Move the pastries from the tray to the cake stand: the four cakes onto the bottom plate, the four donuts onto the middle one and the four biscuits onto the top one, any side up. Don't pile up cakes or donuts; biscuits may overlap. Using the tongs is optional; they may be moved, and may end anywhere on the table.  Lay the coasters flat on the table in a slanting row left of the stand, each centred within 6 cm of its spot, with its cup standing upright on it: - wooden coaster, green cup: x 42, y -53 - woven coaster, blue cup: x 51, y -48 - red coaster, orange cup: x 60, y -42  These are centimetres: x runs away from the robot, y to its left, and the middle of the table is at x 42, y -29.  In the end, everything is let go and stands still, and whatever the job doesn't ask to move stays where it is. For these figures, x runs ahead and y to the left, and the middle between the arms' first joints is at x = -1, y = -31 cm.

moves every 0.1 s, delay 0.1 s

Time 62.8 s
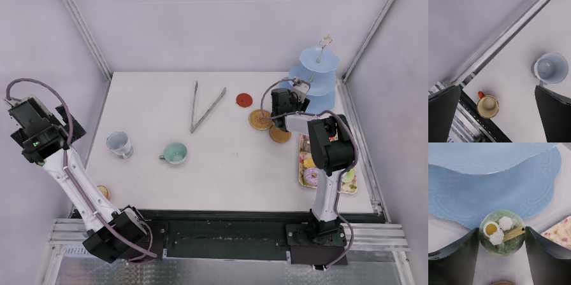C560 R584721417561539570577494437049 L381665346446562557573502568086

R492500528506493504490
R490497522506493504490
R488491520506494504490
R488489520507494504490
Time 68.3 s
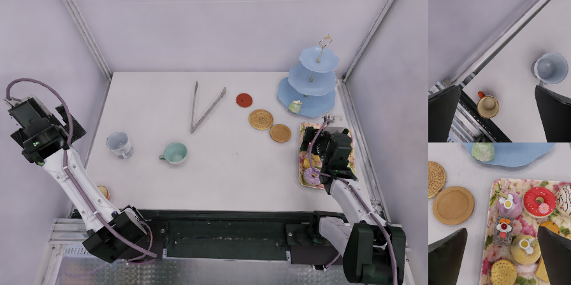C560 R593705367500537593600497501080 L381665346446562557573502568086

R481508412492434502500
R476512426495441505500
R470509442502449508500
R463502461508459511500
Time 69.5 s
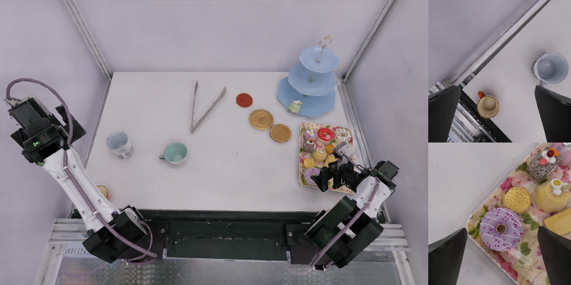C560 R593716341452550572583500555080 L381665346446562557573502568086

R490483506508496506500
R490483506507496507500
R490484506507497507500
R491484506507497507500
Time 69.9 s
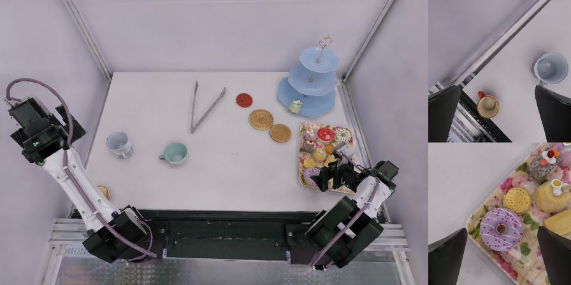C560 R593716341452550572583500556080 L381665346446562557573502568086

R490484506507497507500
R491484506507497506500
R490484506507497507500
R491484506507497506500
R490484506507497506500
R490484506507497506500
R490484506507497507500
R490485506507497507500
R490485506507497507500
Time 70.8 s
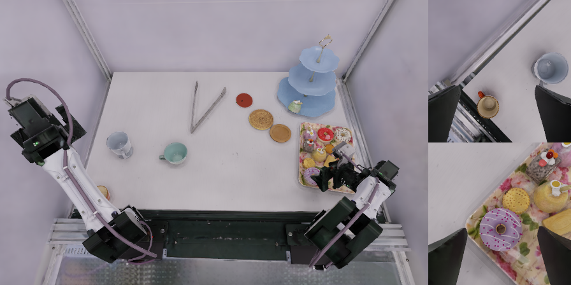C560 R593716342452550572583499556080 L381665346446562557573502568086

R490485506507497507500
R490485506507497507500
R490485506507497507500
R490498507508496507500
R491512507508496507500
R492527507507496507500
R492537506507496506500
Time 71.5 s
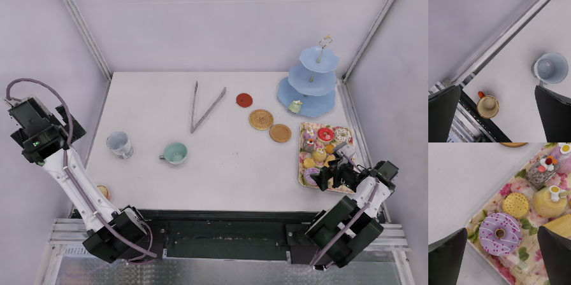C560 R592719342449546573582501557080 L381665346446562557573502568086

R495530506508497504500
R498520508509497500500
R500510509510498498500
R499508508509498499500
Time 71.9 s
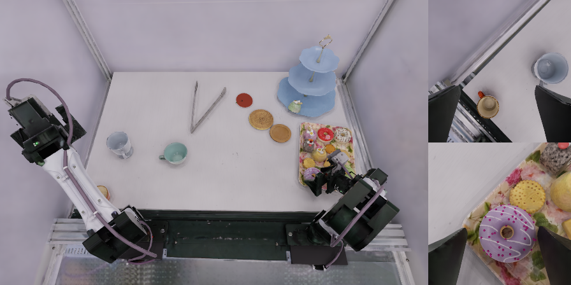C560 R591729343447544572582504557080 L381665346446562557573502568086

R496509505507498501500
R495510503506498502500
R494505503506498503500
R494502502505498503500
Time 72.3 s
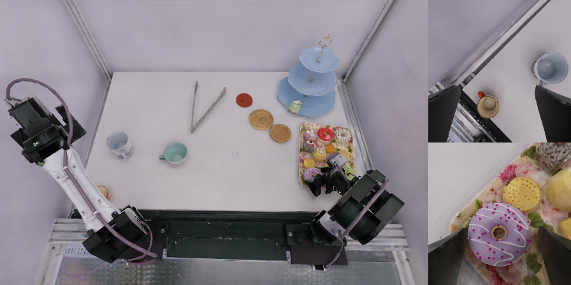C560 R592732344447542574582501558080 L381665346446562557573502568086

R493501499503498502463
R493501498502498502463
R493500498502499502473
R493500498502499503481
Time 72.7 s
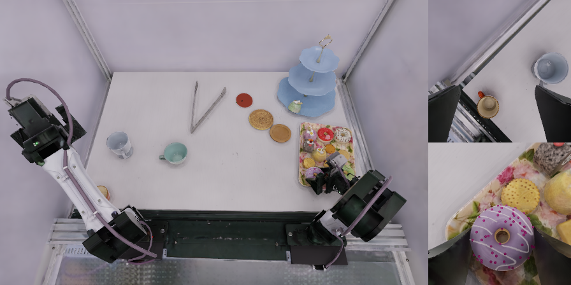C560 R592733345447542574581500558063 L381665346446562557573502568086

R493500498502499503481
R493500498502499503481
R493500498502499503490
R493500498502499503490
R493480497501499503490
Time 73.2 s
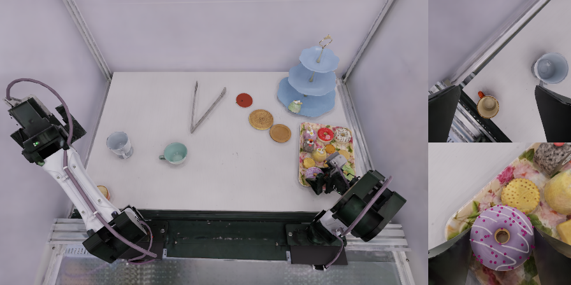C560 R592733344447542574581499558063 L381665346446562557573502568086

R494460497
R495442497500499502490
R497432499
R491436501497503504490
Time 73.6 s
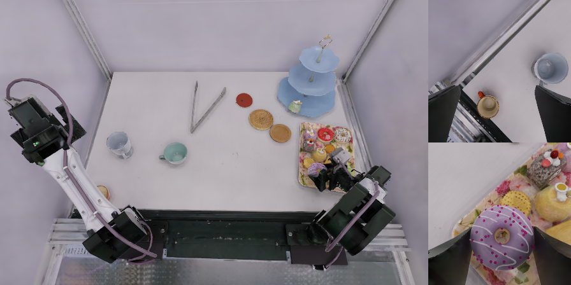C560 R594718346449541576581493558063 L381665346446562557573502568086

R486442504496506507490
R480455525499516507490
R480466546503526506490
R484477566507536506490
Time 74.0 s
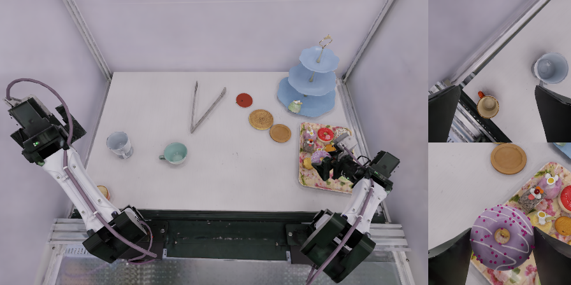C560 R586703350451540578582491556063 L381665346446562557573502568086

R492480580511546506490
R500475592516554505490
R509467596522558503490
R513462598526560501490
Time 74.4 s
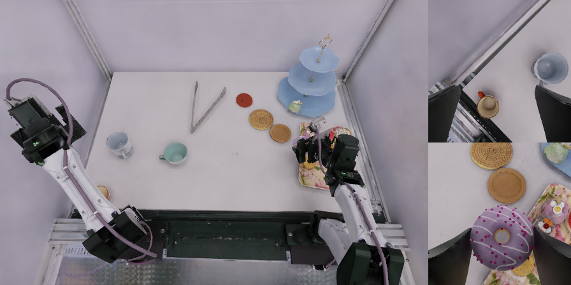C560 R575705368472541587594492534063 L381665346446562557573502568086

R509455598529560499490
R507441600534559499490
R506433597538559499490
R506434590537557500490
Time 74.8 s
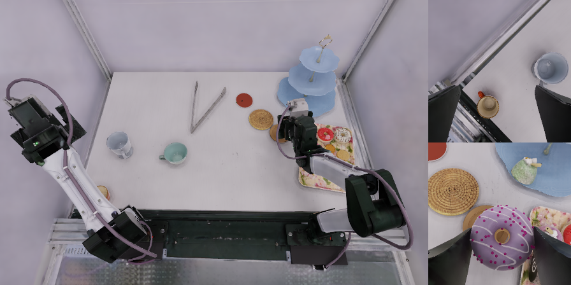C560 R568706396513531594598481493063 L381665346446562557573502568086

R507443577534554501490
R506450568530552501490
R502457562527550501490
R505467557523546500490
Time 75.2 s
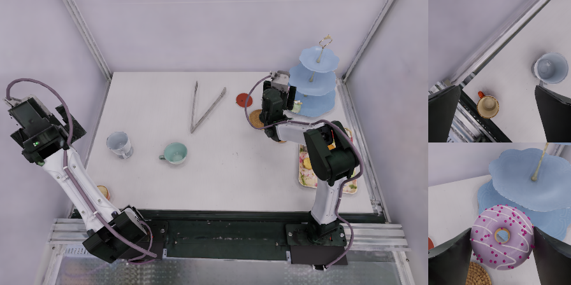C560 R564696425553506585584487448063 L381665346446562557573502568086

R510475551518542500490
R528485538512532501490
R542491528506523501490
R552494519502514501490
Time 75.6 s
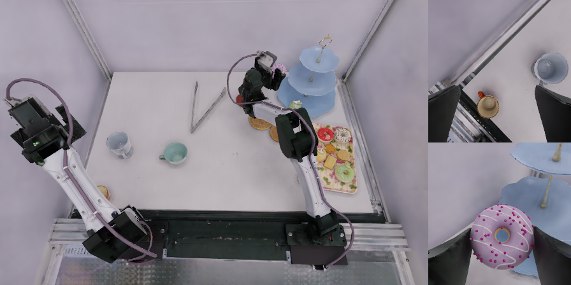C560 R563693443575493566566496425063 L381665346446562557573502568086

R555493520502510501490
R543500519500505501490
R529507519
R515515516
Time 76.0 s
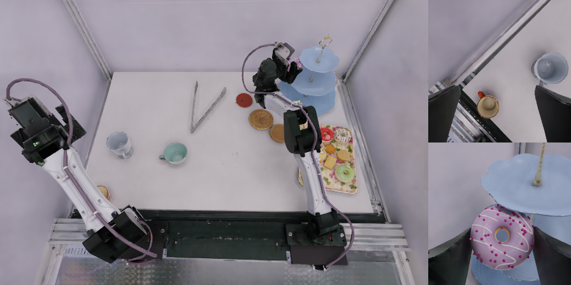C560 R582691448582493556556498417063 L381665346446562557573502568086

R507517514
R505512510
R503506507
R502500504
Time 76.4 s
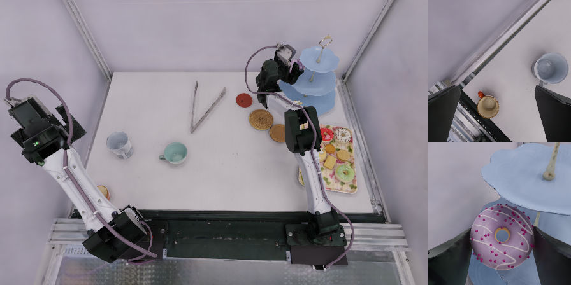C560 R582697451581494558558495419063 L381665346446562557573502568086

R502495503
R502495503
R502495503
R502495502
R502495502
R502495502
R502495502
R503495502
R502495502
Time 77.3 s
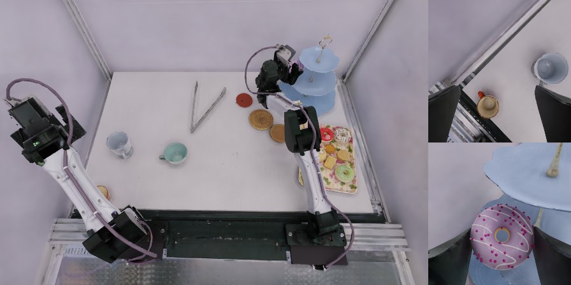C560 R582696451581494559559496419063 L381665346446562557573502568086

R501496502
R501498501
R501499501
hold
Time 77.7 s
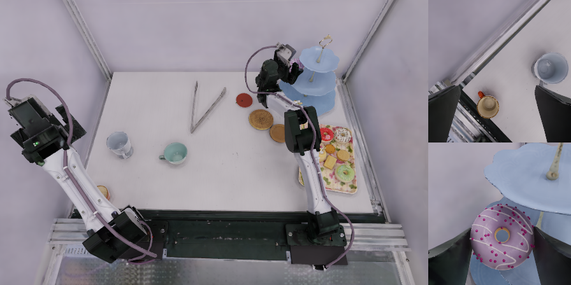C560 R582696451581494559559497419063 L381665346446562557573502568086

hold
hold
hold
hold
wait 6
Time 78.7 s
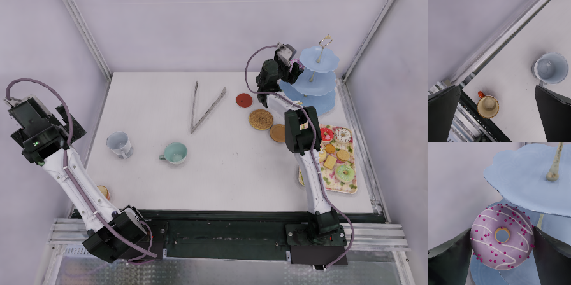C560 R582696451581494559559498419062 L381665346446562557573502568086

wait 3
R498504500
R497509499
R496514499500500500520
R496518498500501499520
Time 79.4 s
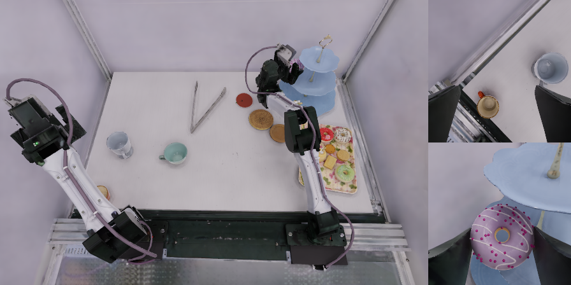C560 R582697452581493559559498419063 L381665346446562557573502568086

R497514498500501499518
R499510498
R499504497
R499499497
